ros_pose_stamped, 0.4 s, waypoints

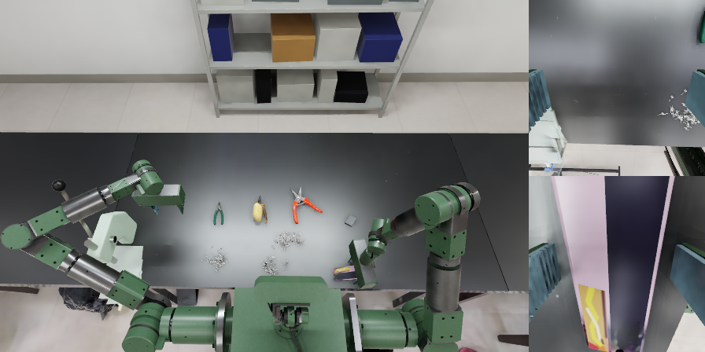R 220 -272 14, 0 1 -100, -99 -13 0, 71. L 391 420 182, 0 1 -100, 4 -100 -1, 86. Camera -89 38 1206, 52 3 -85, 2 -100 -2
right_pose: {position: {x: 0.2201, y: -0.2719, z: 0.0144}, orientation: {x: -0.752, y: 0.659, z: 0.001, w: 0.003}}
right_gripper: {position: 0.0715}
left_pose: {position: {x: 0.3912, y: 0.4205, z: 0.1817}, orientation: {x: -1.000, y: -0.018, z: 0.000, w: 0.003}}
left_gripper: {position: 0.0860}

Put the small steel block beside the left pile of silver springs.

right_pose: {position: {x: 0.2246, y: -0.2732, z: 0.0675}, orientation: {x: -0.753, y: 0.659, z: 0.001, w: 0.003}}
right_gripper: {position: 0.0710}
left_pose: {position: {x: 0.3910, y: 0.4211, z: 0.1816}, orientation: {x: -1.000, y: -0.016, z: 0.000, w: 0.000}}
